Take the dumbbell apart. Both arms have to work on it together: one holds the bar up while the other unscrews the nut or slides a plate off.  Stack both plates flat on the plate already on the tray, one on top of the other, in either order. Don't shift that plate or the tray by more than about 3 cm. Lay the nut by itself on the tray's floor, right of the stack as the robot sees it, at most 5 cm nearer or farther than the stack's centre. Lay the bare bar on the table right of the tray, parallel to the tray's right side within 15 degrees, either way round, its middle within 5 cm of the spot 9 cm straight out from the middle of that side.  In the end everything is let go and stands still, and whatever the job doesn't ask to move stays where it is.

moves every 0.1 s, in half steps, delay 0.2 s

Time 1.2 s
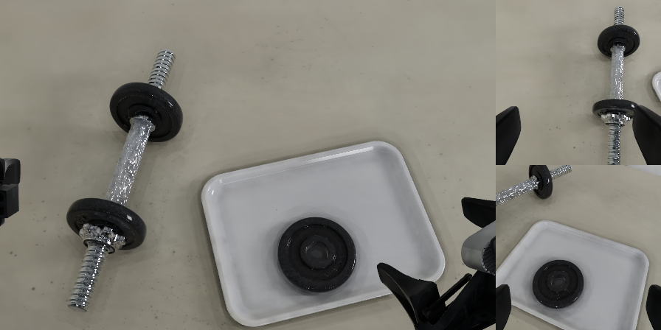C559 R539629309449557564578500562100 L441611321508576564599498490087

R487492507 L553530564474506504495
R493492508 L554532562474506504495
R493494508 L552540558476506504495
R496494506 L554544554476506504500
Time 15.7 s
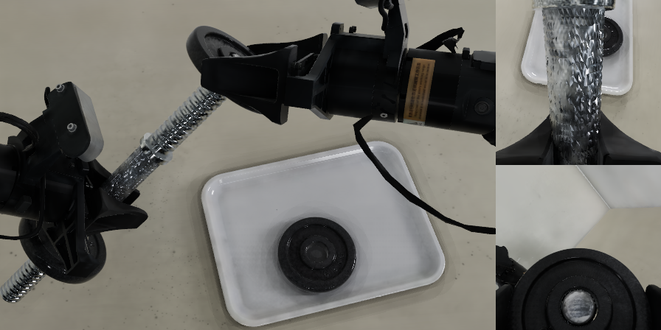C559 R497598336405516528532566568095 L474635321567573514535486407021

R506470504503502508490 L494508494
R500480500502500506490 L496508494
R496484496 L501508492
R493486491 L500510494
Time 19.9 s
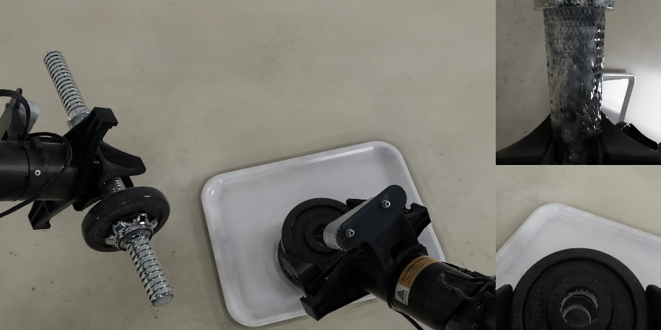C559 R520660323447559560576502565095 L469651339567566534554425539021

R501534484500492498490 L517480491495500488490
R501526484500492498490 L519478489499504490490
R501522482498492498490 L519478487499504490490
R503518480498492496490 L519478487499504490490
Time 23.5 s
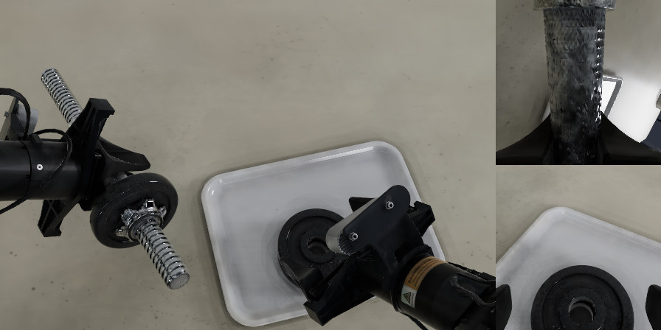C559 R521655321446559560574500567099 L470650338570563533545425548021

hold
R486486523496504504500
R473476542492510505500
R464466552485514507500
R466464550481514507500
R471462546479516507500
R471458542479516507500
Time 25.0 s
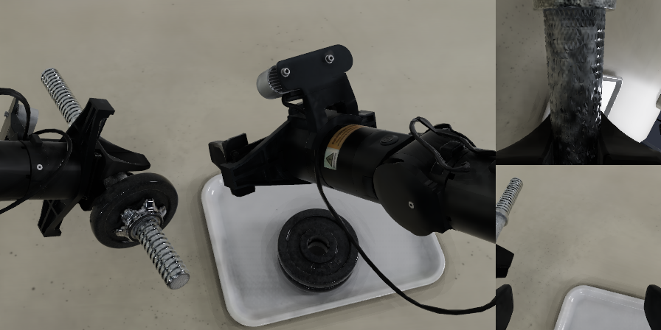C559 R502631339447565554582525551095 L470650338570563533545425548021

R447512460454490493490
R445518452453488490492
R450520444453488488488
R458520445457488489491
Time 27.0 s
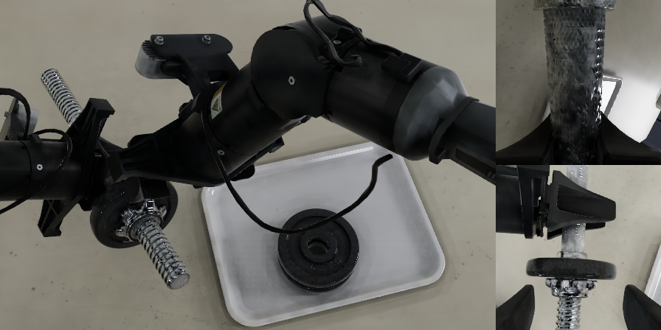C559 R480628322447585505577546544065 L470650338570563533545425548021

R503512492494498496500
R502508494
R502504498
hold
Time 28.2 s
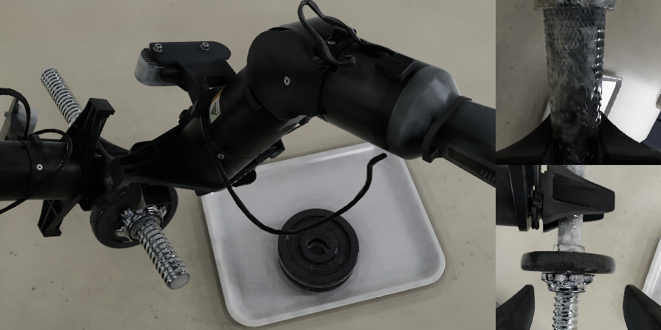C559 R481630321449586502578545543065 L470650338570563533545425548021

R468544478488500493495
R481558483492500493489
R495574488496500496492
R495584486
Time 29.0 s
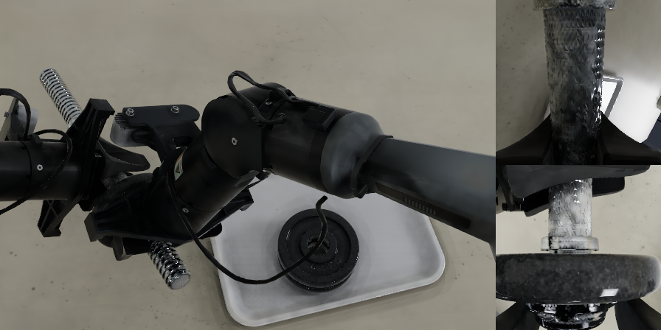C559 R474647313453588495580545540053 L470650338570563533545425548021

R502394532
R535420545
R550452550508500507500
R530500526509500509500
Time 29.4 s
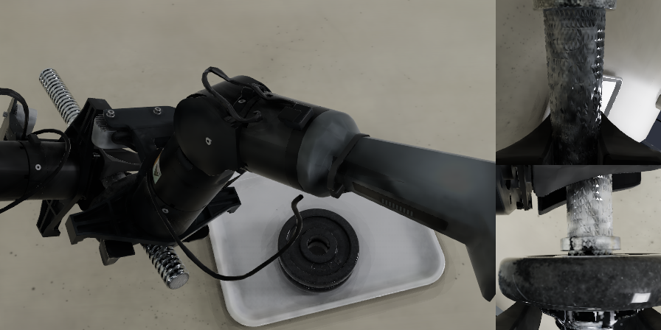C559 R472642313456590492582543538053 L470649338570563533544425548021

R508544499506500504500
R491572481
R492588475
R476552474
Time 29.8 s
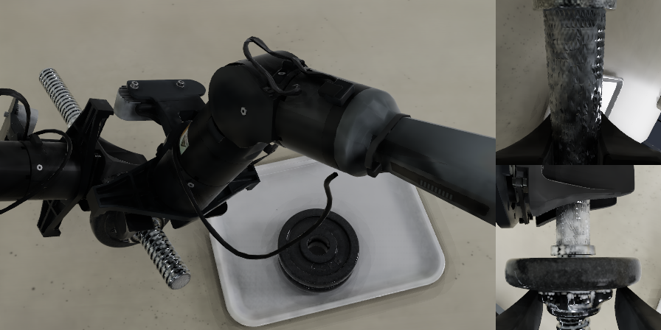C559 R475640316452587496580546539053 L470650338570563533545425548021

R460510477
R478444504
R502394530
R535420543
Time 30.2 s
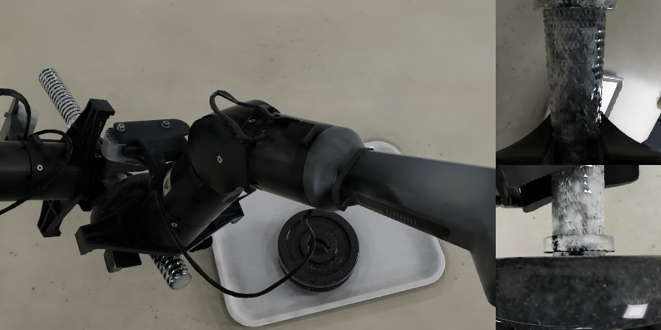C559 R471648312453588495580545539053 L470650338570563533545425548021

R551448548508500505500
R528498524508498507500
R508546497
R491574479
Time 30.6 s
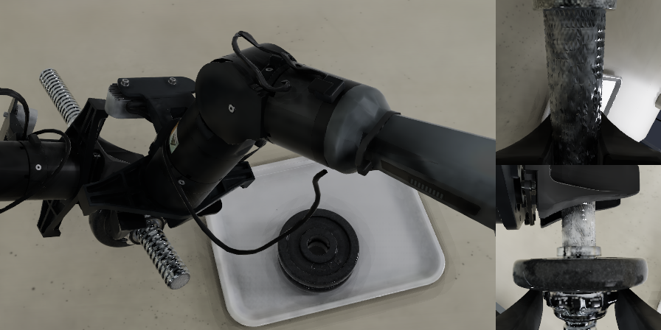C559 R475638317454589495581544539053 L470649338571563533544425548021

R492590475
R476554474
R460510475
R478442502
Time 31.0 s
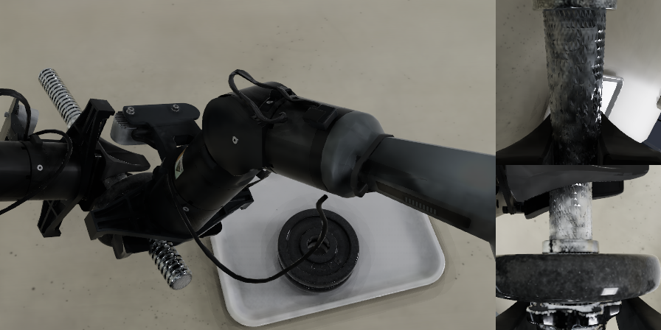C559 R474646314452588495580546540053 L470650338570563533545425548021

R502394530
R535420543
R549450546506500506500
R528500522508500507500
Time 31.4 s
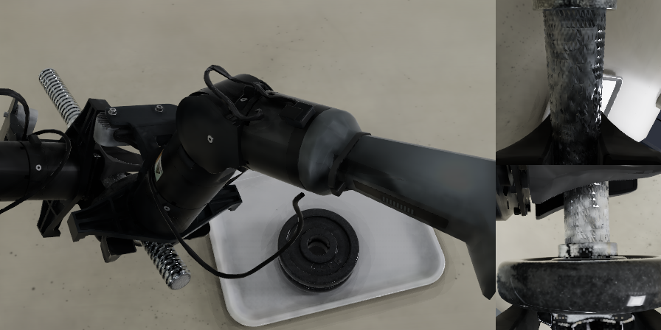C559 R472643314456590493582543538053 L470649338571563533544425548021

R508546495
R493572479
R492586475
R476552474
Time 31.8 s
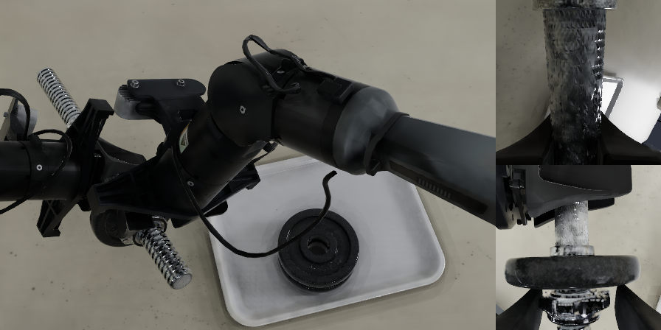C559 R475641317452588495580546539053 L470650338570563533545425548021

R458508475
R476442504
R500394530
R533418543
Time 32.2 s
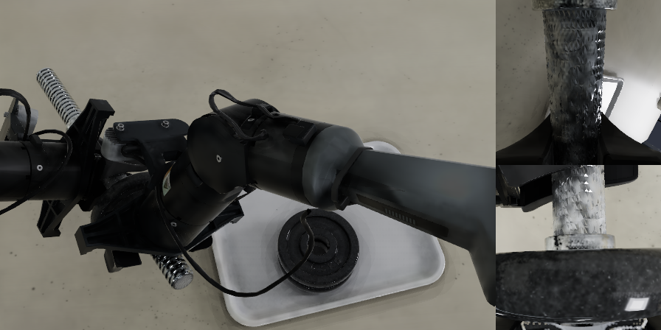C559 R471648312454588494581545538053 L470650338570563533545425548021

R549450546508498507500
R528500522507498509500
R508546495
R491570479
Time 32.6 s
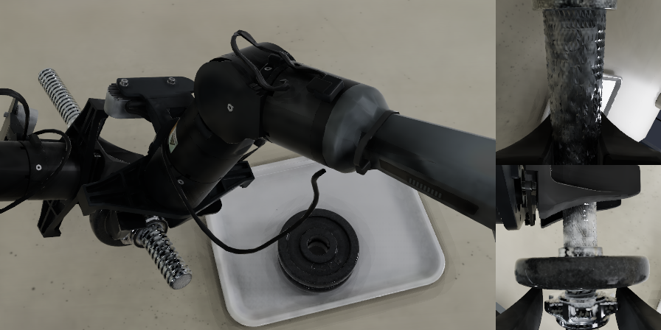C559 R475638317454589495581544539053 L470649338571563533544425548021

R492584475
R476550474
R458508473
R478442502
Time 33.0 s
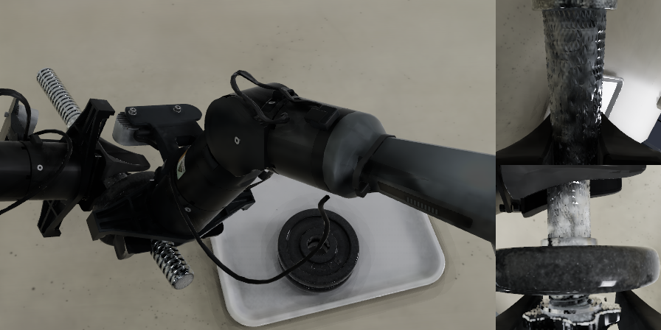C559 R474647314452588495579546540053 L470650338570563533545425548021

R502394530
R516410531
R514436525508500505500
R509462517508500507500
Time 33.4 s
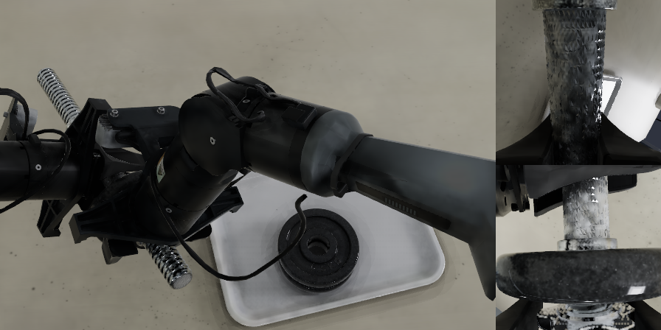C559 R473643314456589493582543538053 L470649338571563533544425548021

R507478513506500506500
R511486513506498504500
R513488511506498504500
R511490509504500504500
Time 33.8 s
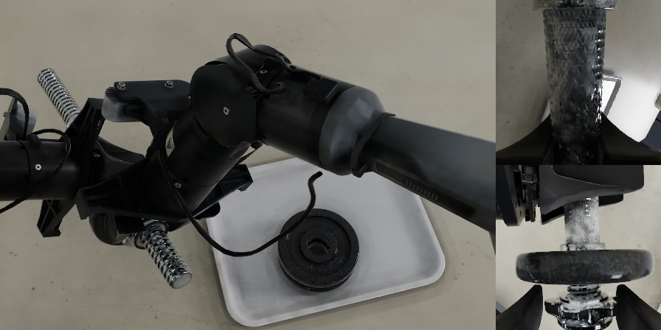C559 R474638316455589494581544539053 L470649338571563533544425548021

R507492509
R503494508
R503494508
R503494508
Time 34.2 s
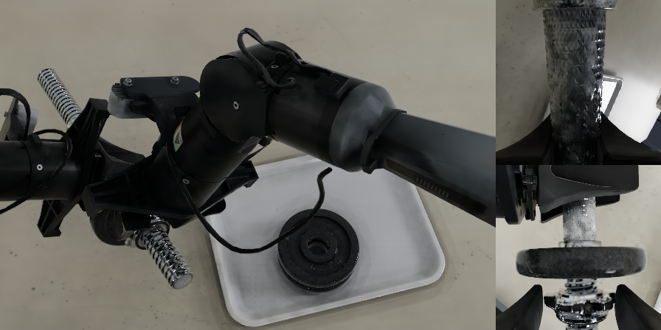C559 R475637316454589494581544539053 L470650338570563533545425548021

R503494508
R502494506
R502496504
hold
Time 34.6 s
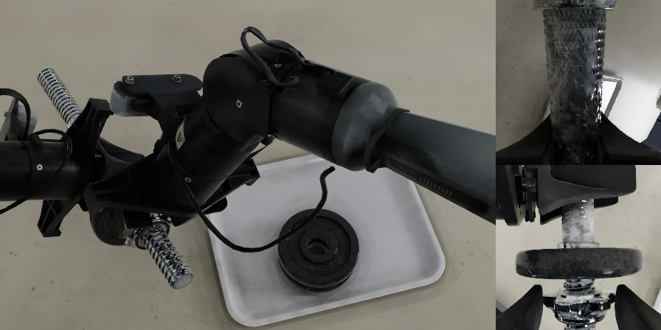C559 R476637317454588495580544540053 L470650338570563533545425548021

hold
hold
hold
R500528494
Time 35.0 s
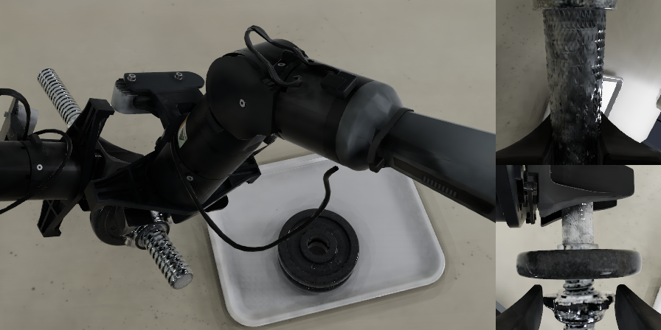C559 R476637317453588495580545540053 L470650338570563533545425548021

R499558486
R494578477
R488586471
R472552468
R456514467
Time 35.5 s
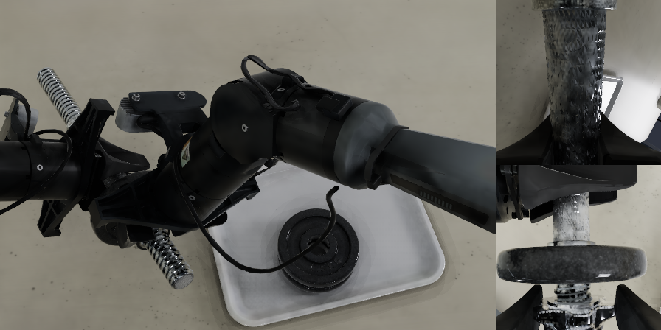C559 R475643315451587497579546540053 L470650338570563533545425548021

R477452492
R501404518
R532426532
R548456536
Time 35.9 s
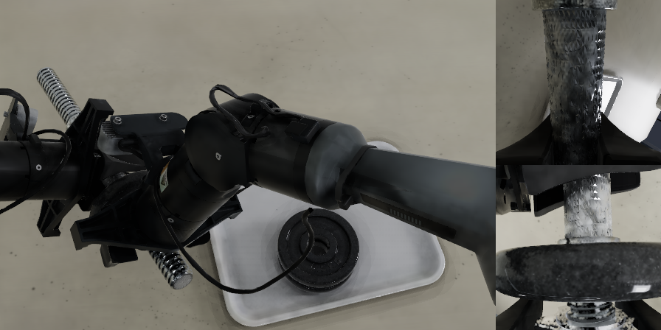C559 R472645313453588496581544539053 L470649338571563533545424548021

R527506512
R507552484
R490578469
R489594463
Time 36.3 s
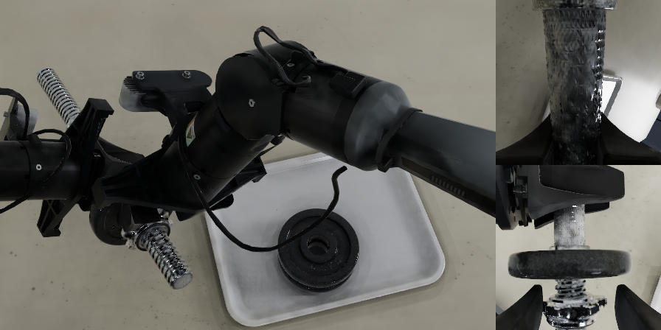C559 R477638318452587497580546539053 L470650338570563533545425548021

R473558462496496494500
R456516465496498494500
R474448494
R499400520
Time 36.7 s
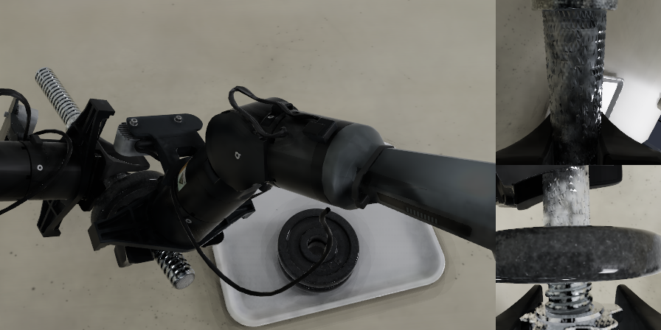C559 R473647313452587496580546539053 L470650338570563533545425548021

R532426530
R548456536
R527506512504498504500 L500504502
R507552486
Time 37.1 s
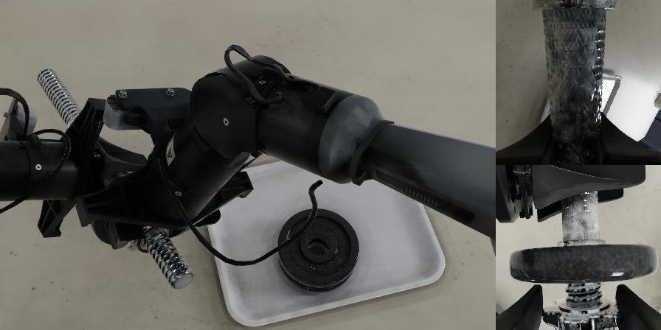C559 R475638316454589495581544538053 L470649338571562533544424548021

R488580471
R487592463
R471558462
R457516463498498496500
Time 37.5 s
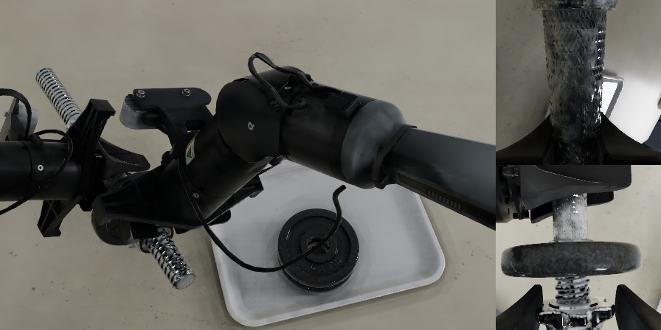C559 R476642315451587497580546539053 L470650338570563533545425548021

R475448492
R498400522
R530424534
R545452537
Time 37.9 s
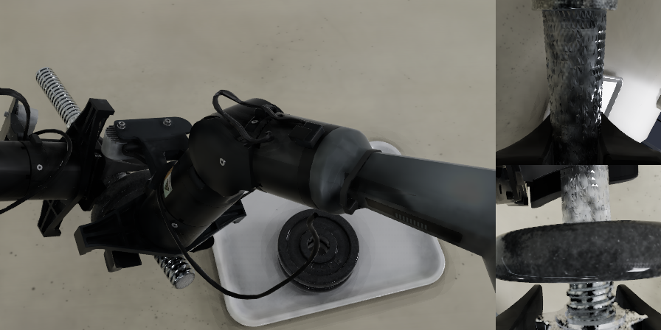C559 R473645312454589495581544538053 L470650338570563533545425548021

R525502514504498504500 L498504502
R505550484
R490578469
R487592463
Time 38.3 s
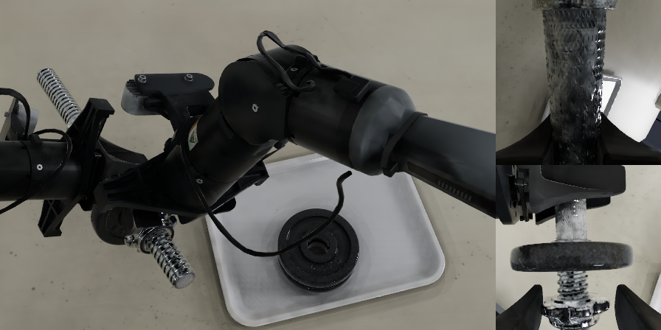C559 R477638317452588497580545539053 L470650338570563533545425548021

R471556464496496496500
R454514465496496496500
R473446492
R499400520
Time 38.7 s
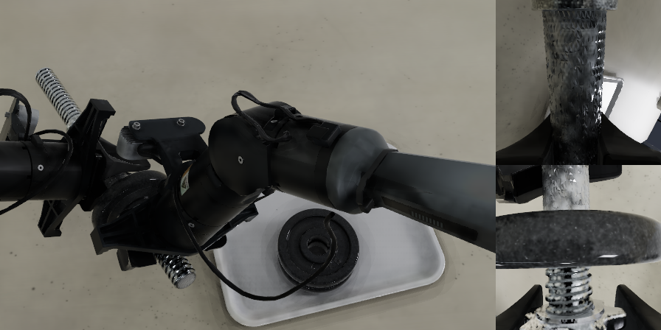C559 R474647312452588496580546540053 L470650338570563533545425548021

R530424532
R546454535
R525504512506498504500
R505550486
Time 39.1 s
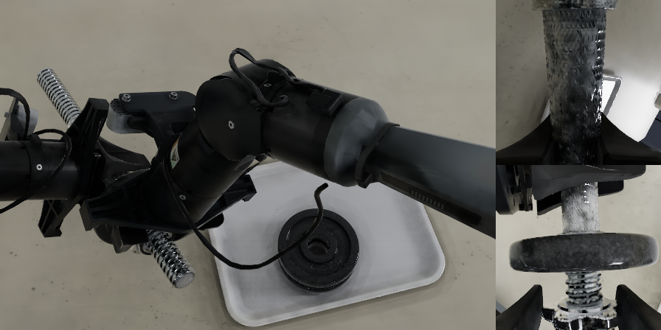C559 R476639315454589495581544539053 L470650338571563533544424549021

R490578473
R485588465
R471554464
R454514465
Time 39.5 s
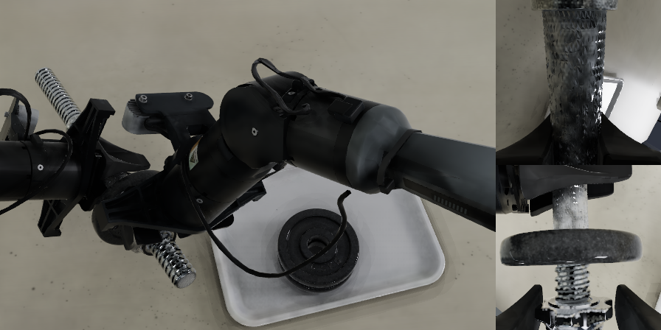C559 R477643314451587497579546540053 L470650338570563533545425548021

R473446492
R499400520
R530422534
R545452537
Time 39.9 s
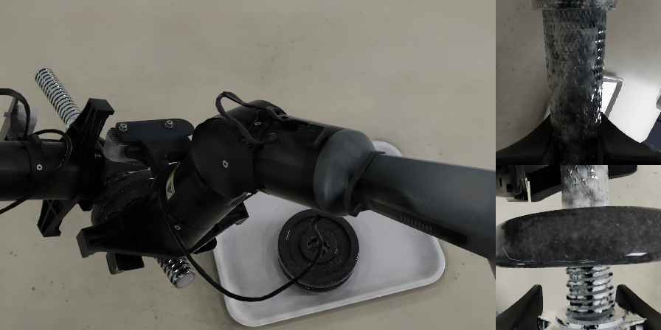C559 R473645311454589495581544539053 L470650338570563533545425548021

R525502514
R505550486
R488578471
R485590465
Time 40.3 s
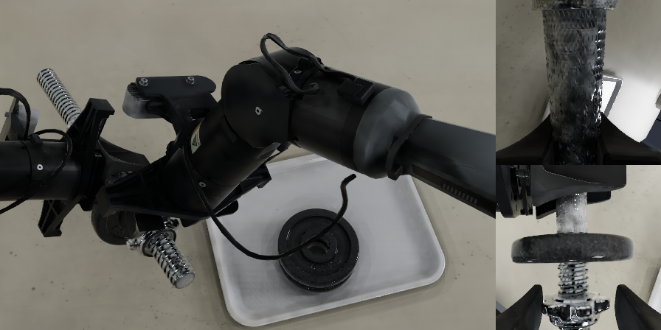C559 R478638316452588497580545540053 L470650338570563533545425548021

R471556464
R454514465
R473446492
R499400520
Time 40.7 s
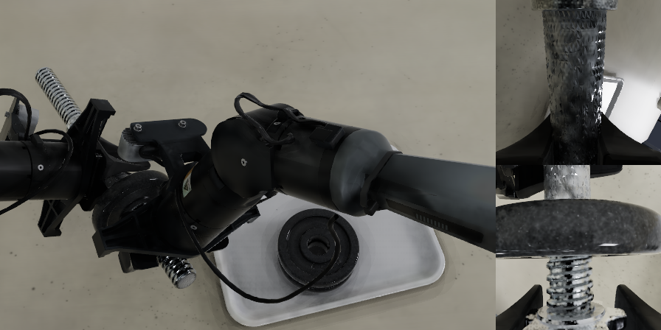C559 R475647311452588496580546540053 L470650338570563533545425548021

R512418523
R509442517
R503466510504500504500
R504484504
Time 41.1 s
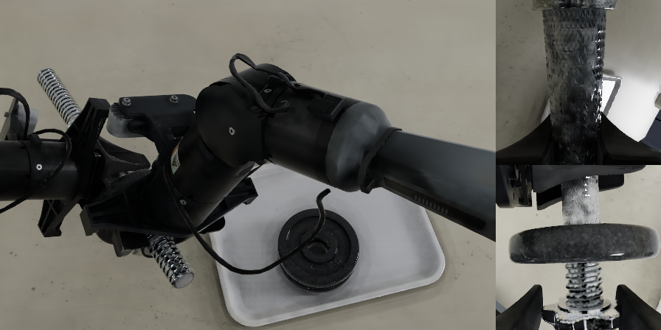C559 R476639314455589495582543539053 L470649338571562533544424548021

R506490504
R510494503
R508496501
R506500500
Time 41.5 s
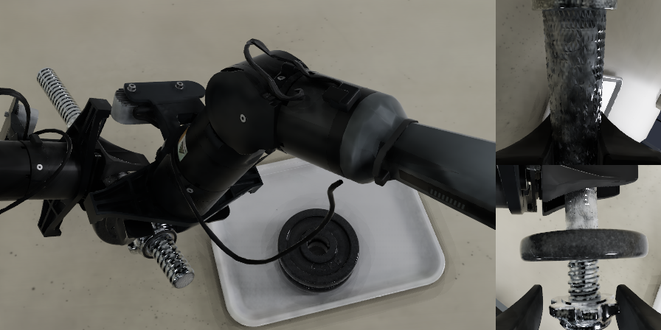C559 R477637315454589496581544540053 L470650338570563533545425548021

R502500500
hold
hold
hold
